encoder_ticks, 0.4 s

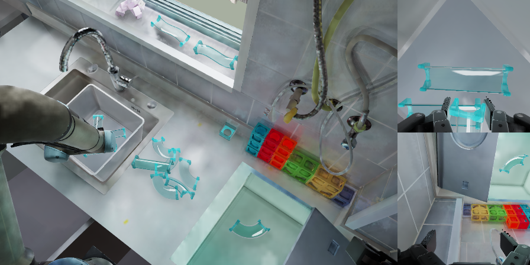R joints 44 -126 109 -96 -71 -42, 377 -285 628, 48 -3 -87, 1 100 -3, 88. L joints 128 -45 117 -171 -97 -5, 382 629 51, 19 -1 -98, -67 73 -13, 48. Camera 166 -47 1156, 39 27 -88, 56 -83 0
2547,611,3294,950,1237,1573,88,3499,1534,3378,107,940,1989,48

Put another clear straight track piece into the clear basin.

2547,611,3294,950,1237,1573,88,3500,1541,3375,101,940,1990,7
